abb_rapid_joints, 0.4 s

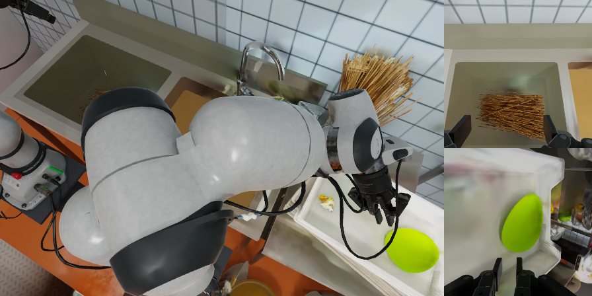R joints -29 -9 -11 -140 -62 126 10, 291 -735 518, -29 -66 -69, -2 -72 70, 22. L joints 4 -63 8 -160 3 124 8, 348 360 651, 48 -2 -88, -1 -100 2, 90. Camera -29 -447 1208, 39 21 -90, 47 -88 0
T_ROB_R: MoveAbsJ [-28.5,-9.1,-10.7,-140.3,-61.6,125.8,9.6], vmax, fine, tool0;
T_ROB_R: g_MoveTo 21.9;
T_ROB_L: MoveAbsJ [3.5,-63.4,8.0,-160.1,2.7,124.3,7.6], vmax, fine, tool0;
T_ROB_L: g_MoveTo 89.6;

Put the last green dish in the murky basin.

T_ROB_R: MoveAbsJ [-29.5,-3.1,-11.6,-135.3,-63.4,128.5,12.8], vmax, fine, tool0;
T_ROB_R: g_MoveTo 22.2;
